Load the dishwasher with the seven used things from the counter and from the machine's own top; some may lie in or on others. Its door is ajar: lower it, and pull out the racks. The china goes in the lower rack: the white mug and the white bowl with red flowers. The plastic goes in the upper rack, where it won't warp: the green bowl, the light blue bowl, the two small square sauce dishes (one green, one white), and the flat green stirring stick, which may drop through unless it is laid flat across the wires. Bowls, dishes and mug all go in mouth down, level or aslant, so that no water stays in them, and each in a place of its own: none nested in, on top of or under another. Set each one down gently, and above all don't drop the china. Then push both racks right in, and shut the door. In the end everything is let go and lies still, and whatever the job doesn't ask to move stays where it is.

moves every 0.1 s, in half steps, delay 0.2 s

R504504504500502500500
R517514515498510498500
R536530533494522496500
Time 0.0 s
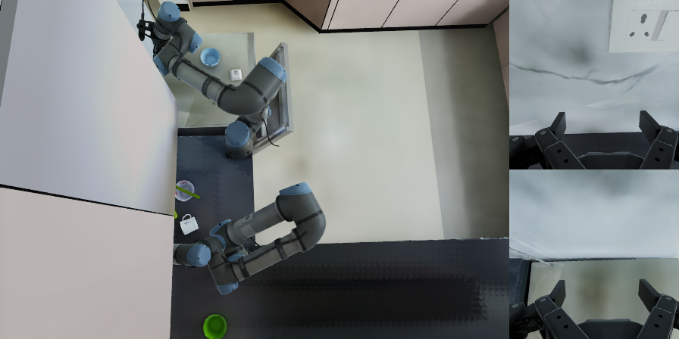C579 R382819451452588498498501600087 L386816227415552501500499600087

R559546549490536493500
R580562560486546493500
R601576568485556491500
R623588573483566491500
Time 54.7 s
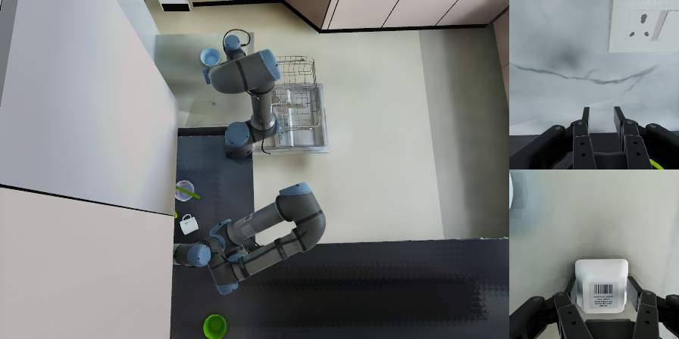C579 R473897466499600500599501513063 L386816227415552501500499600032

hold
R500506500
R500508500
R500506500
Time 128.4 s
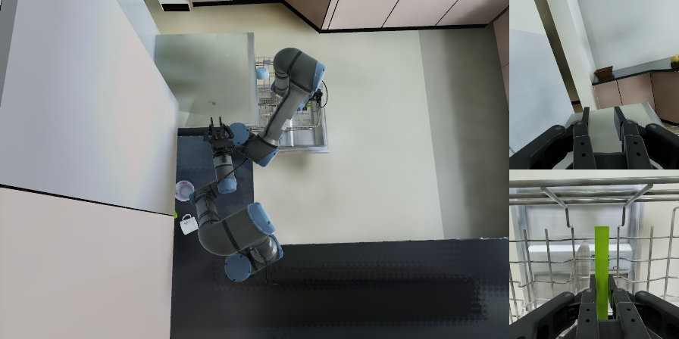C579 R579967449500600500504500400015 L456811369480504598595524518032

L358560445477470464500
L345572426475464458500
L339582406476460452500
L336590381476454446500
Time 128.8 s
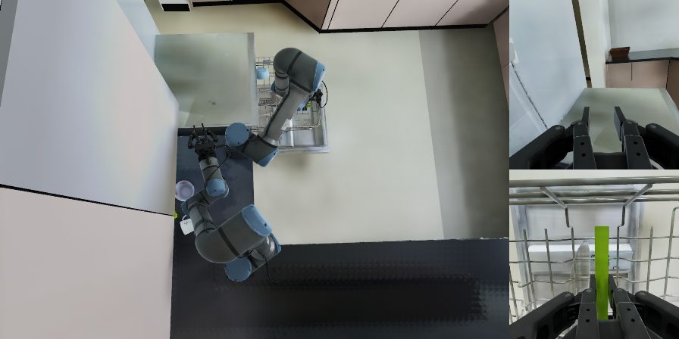C579 R579967449500600500504500400015 L434821362468521592595509531032

L344596360478450442500
L359600341481444438500
L379602326483442437500
L403604316487440435500
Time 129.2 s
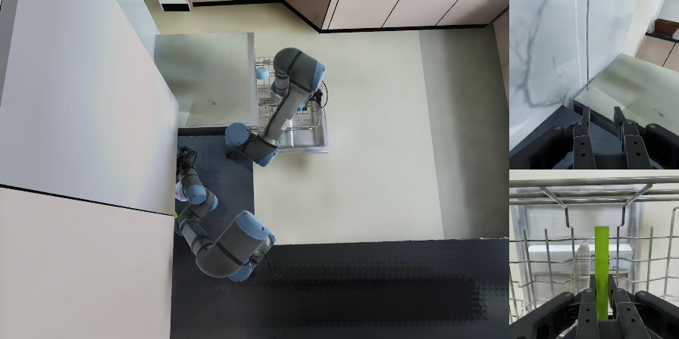C579 R579967449500600500504500400015 L408835343456544578583488554032

L428602310491438435500
L456598312493436435500
L479590320497436438500
L502582334498438440500
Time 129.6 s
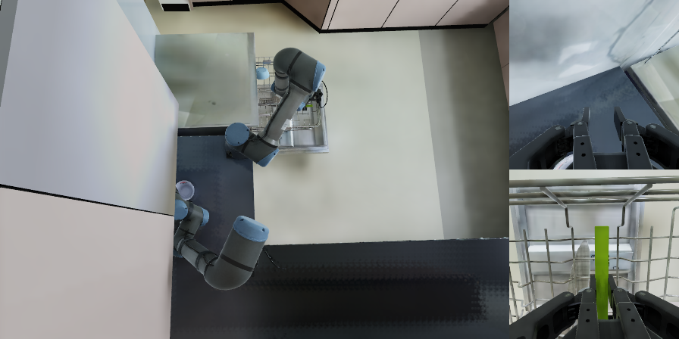C579 R579967449500600500504500400015 L388856306455572552542465584032

L519574349500442444500
L532564370502448450500
L538556391503452456500
L541544413505458462500
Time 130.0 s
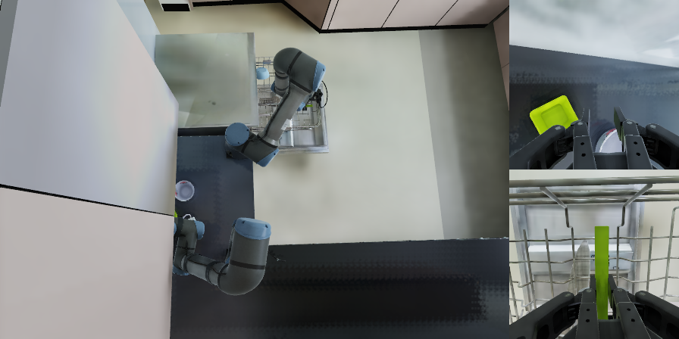C579 R579967449500600500504500400015 L388870277469588536493460591032

L537534433504464468500
L530524452504474478500
L520516473501484486500
L509508489500494494500
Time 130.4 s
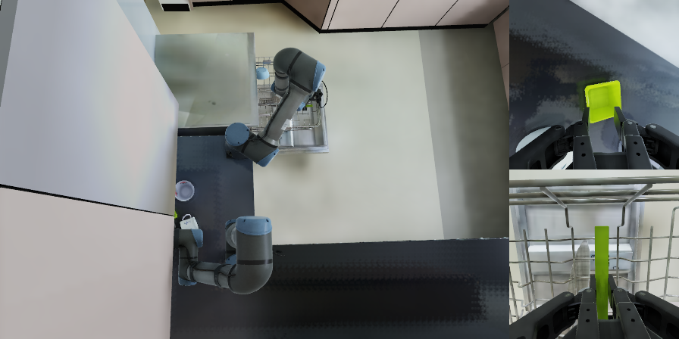C579 R579967449500600500504500400015 L395878261481593532461463584032

L502502496
hold
hold
hold
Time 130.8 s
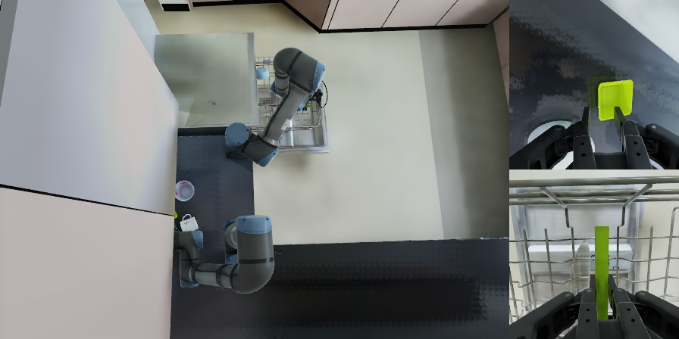C579 R579967449500600500504500400015 L397879259483593531456464582032

hold
R500512500
R498524502
R498520502
R500518504 L498512502
R500520504 L496524504
